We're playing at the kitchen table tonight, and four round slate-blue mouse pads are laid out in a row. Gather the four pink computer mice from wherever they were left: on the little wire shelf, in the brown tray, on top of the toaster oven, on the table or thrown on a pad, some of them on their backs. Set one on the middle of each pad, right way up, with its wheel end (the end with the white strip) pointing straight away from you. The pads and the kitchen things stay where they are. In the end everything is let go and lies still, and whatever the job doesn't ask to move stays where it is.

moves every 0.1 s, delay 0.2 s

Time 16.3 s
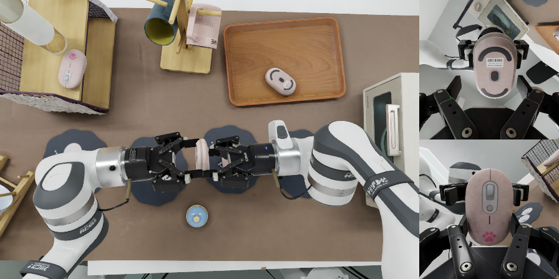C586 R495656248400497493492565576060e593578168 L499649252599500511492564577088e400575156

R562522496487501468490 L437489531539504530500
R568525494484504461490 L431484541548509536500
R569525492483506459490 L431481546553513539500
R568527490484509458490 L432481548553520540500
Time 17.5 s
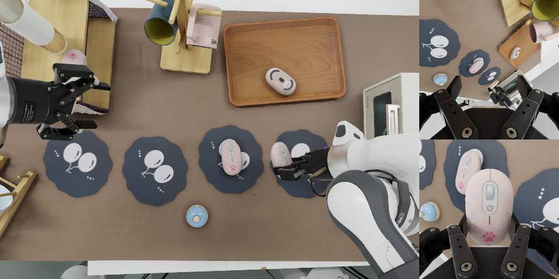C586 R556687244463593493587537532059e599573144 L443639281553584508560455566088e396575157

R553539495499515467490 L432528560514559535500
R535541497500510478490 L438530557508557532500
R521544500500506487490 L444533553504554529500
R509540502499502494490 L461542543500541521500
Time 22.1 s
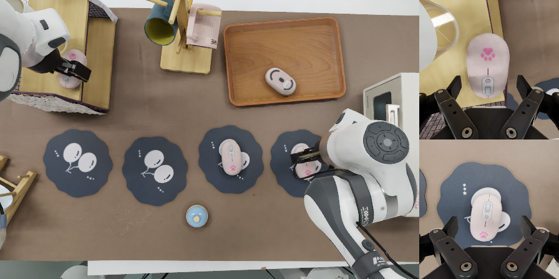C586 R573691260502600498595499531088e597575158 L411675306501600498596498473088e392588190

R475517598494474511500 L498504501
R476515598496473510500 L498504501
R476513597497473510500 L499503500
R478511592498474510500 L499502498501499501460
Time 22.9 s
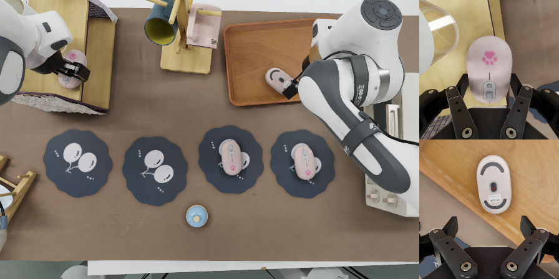C586 R563692309489599492569513571088e598596199 L411677307500600500596500472060e392588190

R491513520498493504500 L500497497500499500460
R493511510499495503500 L500497497500499500460
R494509506499496502500 L500497497
R495510503499496502500 L500497498
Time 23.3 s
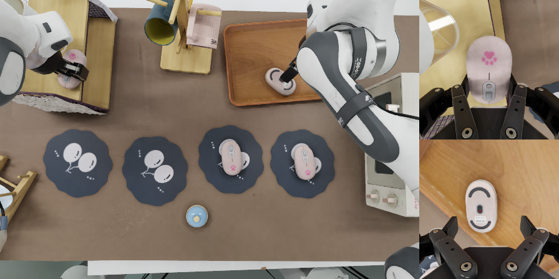C586 R561693316487599491565515574088e597605207 L411677306500600500596500473060e392588190

R495510503499496502500 L500498499
R496511503499497502500
R498509503
R499506502
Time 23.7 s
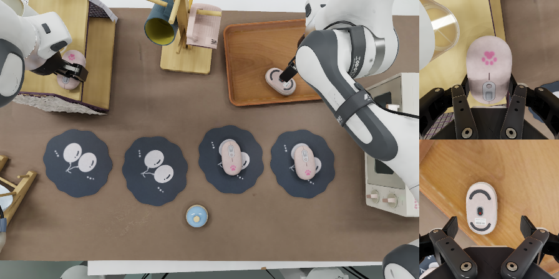C586 R560694316487599490563516576088e597607208 L411676306500600500596500473060e392587189

hold
R500498500
R500496499
R500497499
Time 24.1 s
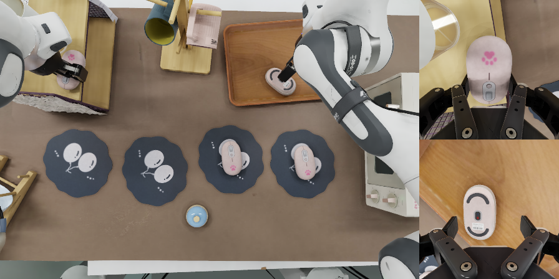C586 R560696317486598490562517577088e597608209 L411676306500600500596500473060e392587189

R501498498
R501499498
R501499498
R501499498
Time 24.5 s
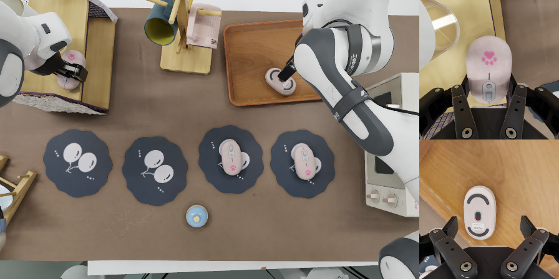C586 R560696318486598490562517576088e597608209 L411676306500600500596500473060e392587188

R500500498
R500500498
R500500498
R500500498 L501495501
R500500498 L501489501
R500500498 L501471501
R500500498 L501453500
R500499498 L501436499
L502425498
L506423496499503499490
L509426494499505499490
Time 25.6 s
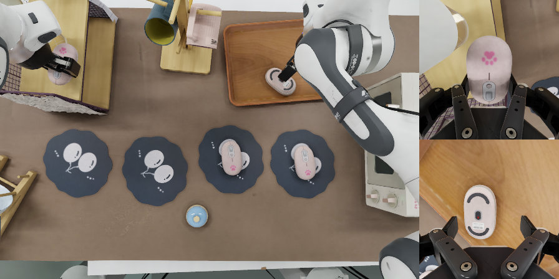C586 R560696317486598489562517577088e597608209 L410662306499600501596501474060e393586187

L520438481499518499490
L530448469499530498490
L542460452498544499490
L549466438498554499490
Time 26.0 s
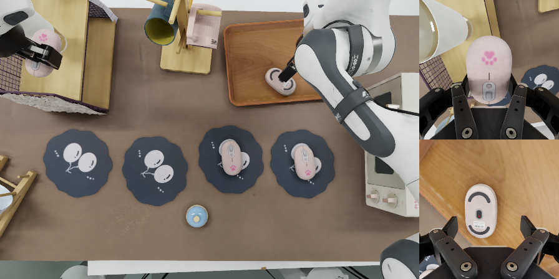C586 R560695317486598489562517577088e597608209 L413642303499600501593501462060e394584183

R497501499502500498500 L551477430499559500490
R494502497503500495500 L550485426499561501490
R488509493507500491500 L542510430499562501490
R484515490510501486500 L535532437500563501490
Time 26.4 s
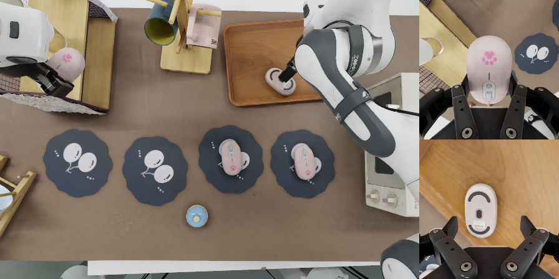C586 R559696316486599490562516577088e596606208 L432632284501600500550500414060e397579170

R487526490509501486500 L529557448500563501490
R492533491507501488500 L525574454500562500490
R500533496505501492500 L524581456500562500490
R506530502504501495500 L525582457501562500490
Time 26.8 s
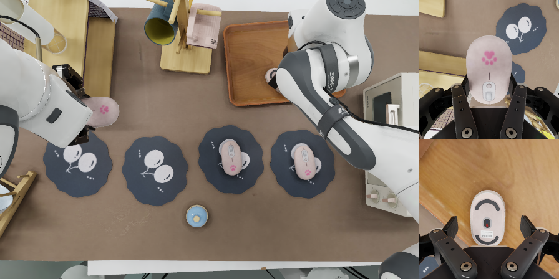C586 R554702313495600496563506578088e594604206 L441644271500600499495499400060e399575159

R507521505503501496500 L526580457501562500490
R506514507503501496500 L526577457501563499490
R503508508503501497500 L526575457501563499490
R501505509503501497500 L526574458501562499490
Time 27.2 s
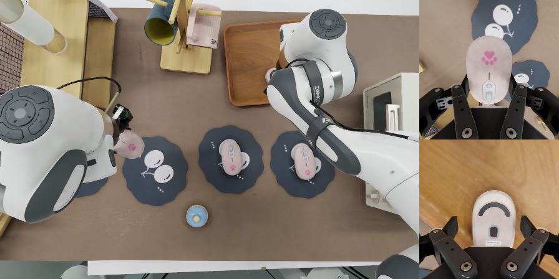C586 R555709311497600497563504578088e593604205 L450673258500600499430499428060e401575154

R500504509503501497500 L524571463501555499490
R501503509503501497500 L523569469501548499490
R501503509503501497500 L517561481500534499490
R501504509502501497500 L512555491500522500490
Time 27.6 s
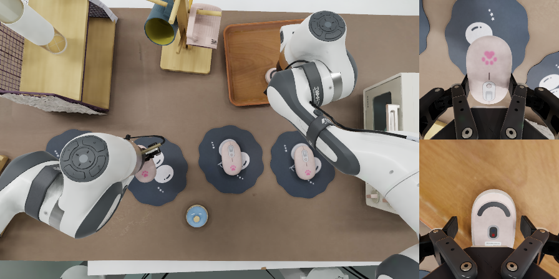C586 R555709311498600498563503578088e593604205 L457694247500600500404500474060e402575156

R500504507502501498460 L508542499500513501490
R498504506501500498460 L507532503500508501490
R498503505501500499460 L507520504500506500490
R498502504500500500460 L506512504500505500490
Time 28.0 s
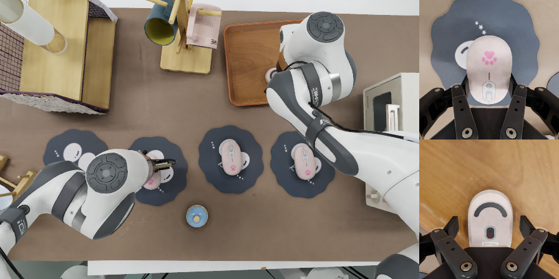C586 R556710312500600499564501577068e592604206 L457706245500600500401500484060e403576160

R499501504500500500460 L505506503501505500490
R500501503500500500460 L505503504501505501490
R500501502500500500460 L504502503501504501490
L504502503501504501490
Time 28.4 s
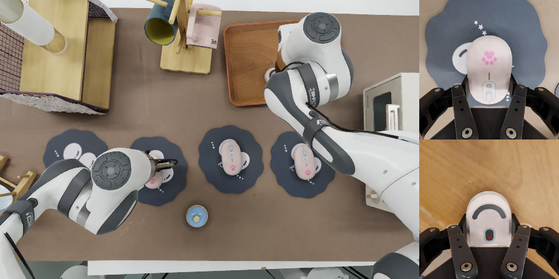C586 R555710314500600500564500577060e592605206 L458709245501600499401500485060e403577163

L505502503501504501490
L505502503501504501490
L505502502500503500490
L505502502
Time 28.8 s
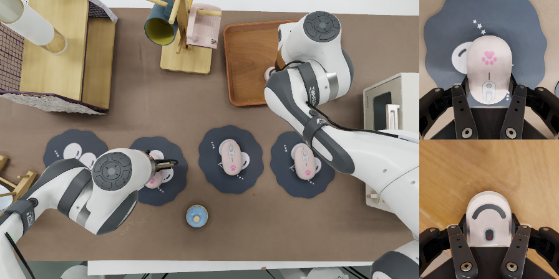C586 R555710314500600500564500577060e592605206 L458709245500600500401500487060e403577163

L503502503
L502501503
L501500503
L500500502
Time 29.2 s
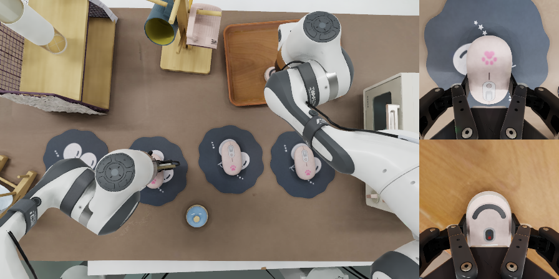C586 R555710314500600500564500577060e592605206 L459709245500600500401500489060e404577164

hold
hold
L498499500
L498499500
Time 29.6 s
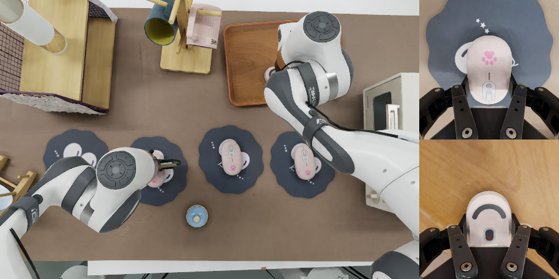C586 R555710314500600500564500577060e592605206 L459709246500600500401500489060e404577165

L498499500
L498499500
L498499500
L498499500
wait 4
R500496499 L500500499500500500528
R500490499 L500501499500500500528
R498474497499500502490 L500502499500500500528
R495458497500500503490 L500502499500500500522
R482444488500499511490 L500496499500500500508
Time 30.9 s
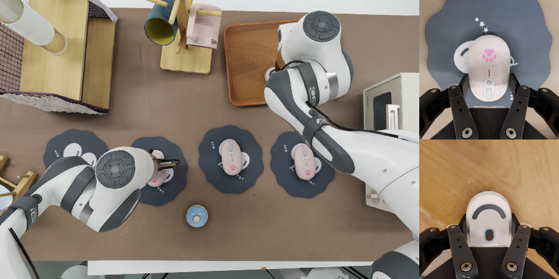C586 R556710313501600499564501577060e592604206 L459709246500600500401500489079e404577165

R468433477500499520490 L500491499
R454432461499498530490 L500474499500497498500
R449435449499497536490 L500458498501494496500
R448441441499496538490 L503447496500481487500
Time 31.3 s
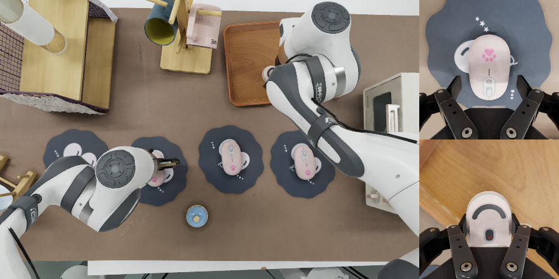C586 R547698310487599496563511576060e594600202 L459708247500600500401500489088e403577163

R449445439500497539490 L504442494501469478500
R449449439501498538490 L504446492497456469500
R449451440502499538490 L501453490493447463500
R450452441503501537490 L500459490486443459500
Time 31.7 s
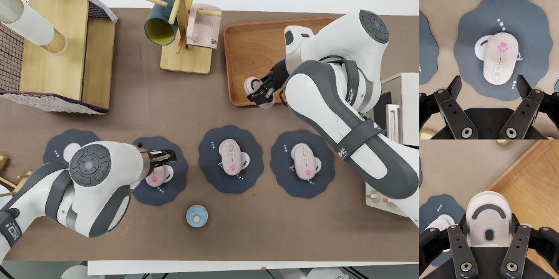C586 R528683293448585489549541577060e599591192 L464693248520598500409519463088e402575154

R451453443503502536490 L501463491481443457500
R453454444503502536490 L504464490473446456500
R454455444503502535490 L506463489467450454500
R454455444502502536490 L508461489459455453500
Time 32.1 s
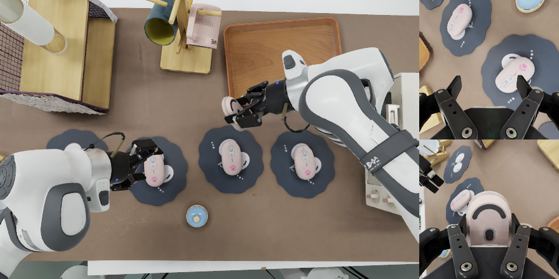C586 R509669277418555486527559576060e600584183 L465681248560580507459538417088e398574143

R455455445502503536490 L509459490455460452500
R456459450502504533490 L510459491450467451500
R458463455502504529490 L510459492447472450500
R463473468503505520490 L511463493447480453500
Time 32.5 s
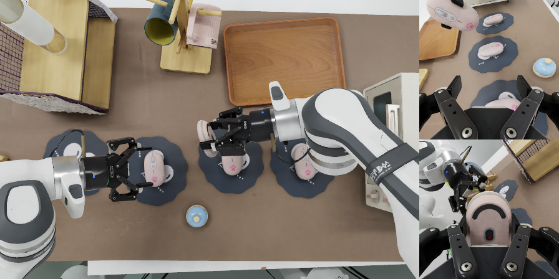C586 R491657259403518485501567574060e599581178 L468669246589545510510504401088e395573141

R466480479503505513490 L513470496448487455500
R472487490503505506490 L520481501459493466500
R476491497503505503490 L526491505470496476500
R484496503503505501490 L530500507481497487500
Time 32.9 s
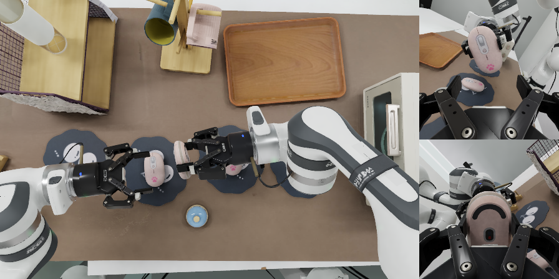C586 R479650249401500485489567574060e597581177 L471655244599505512513450414088e393573145

R490497508504505501490 L531501507488498493500
R495497510503505501490 L525502507492499497500
R497497512503506501490 L518502506494499498500
R498497512503506501490 L511504507495498499500
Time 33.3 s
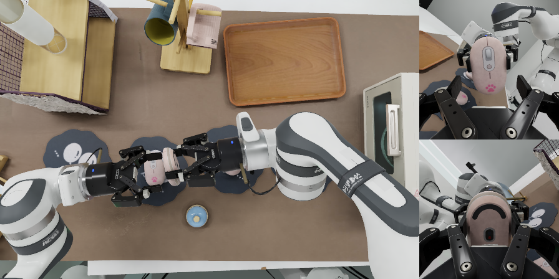C586 R475650247401500484488566574060e595581177 L479654244599496513508439421088e394574151

R498497511503505501490 L507506506495497500500
R498497511503505501490 L506507505495498500500
R498497508503504500490 L506507504496498500500
R498498505502503500490 L506507504496498500500
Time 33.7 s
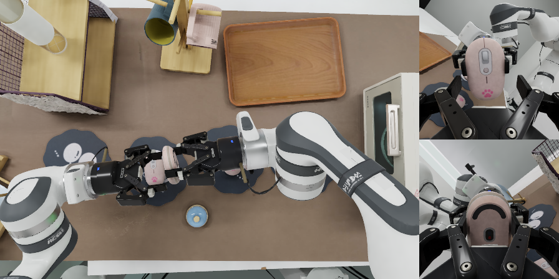C586 R475650249401500486490566575060e595581177 L480653245599495513507439421088e394574152

R499499502 L505506504496498501500
L504505503497499501500
L502502502
R502500500
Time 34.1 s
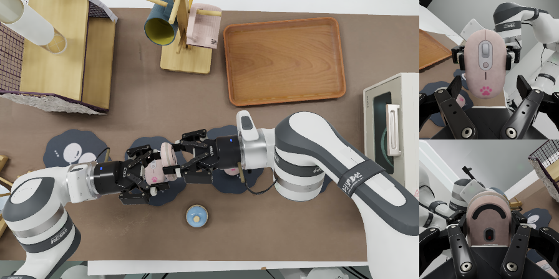C586 R474649250401500489491564576060e595581177 L482655246599496514508436424088e395574153

R502500500
R502500500
R502500500
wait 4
R500500498
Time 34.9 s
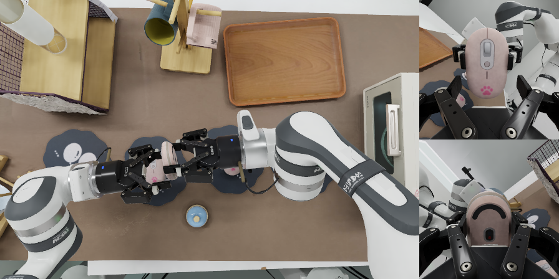C586 R475649251401500489492564576060e595581177 L482655246599496514508435424088e395574153

R500500498 L499499500500500500460
R501500498 L499499500500500500460
L499499500500500500460
L499499500500500500460
L501498498501500499460
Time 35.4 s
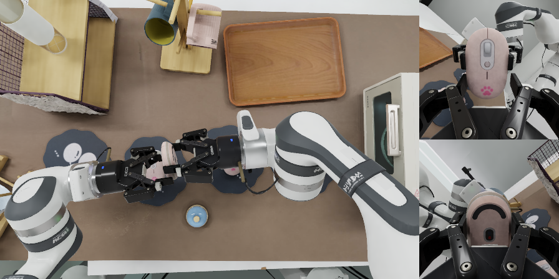C586 R474649250401500489491564576060e595581177 L482656246599497515509435424059e395574153

L501498498501500499460
R501500499500500500528 L501498498501500499460
R501500499500500500528 L501498498
R505500499500500500528 L497498498
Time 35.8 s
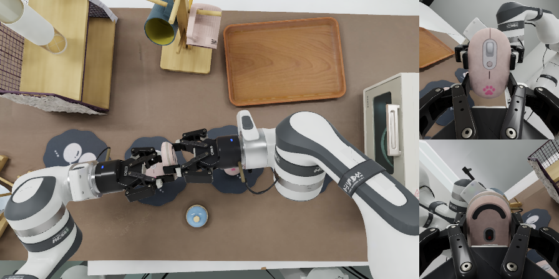C586 R474649250401500489491564576060e595581177 L482656246599497515509435424059e395574153

R508500499500500499520 L493499497
R523499496500500495507 L478504497497500504490
R536498492501499491500 L464509495494500509490
R555496482502499480500 L445520494486499520490
